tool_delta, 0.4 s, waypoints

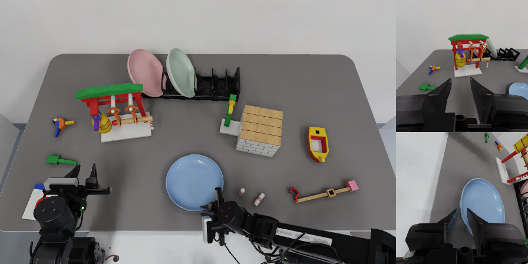R 28 837 142, -61 72 33, -7 -46 88, 22. L -310 691 232, -1 34 94, 100 0 1, 40. Camera 880, 1 89 45, 100 -1 0

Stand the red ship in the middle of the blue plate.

R499500492500499500501 L500500500500500500500
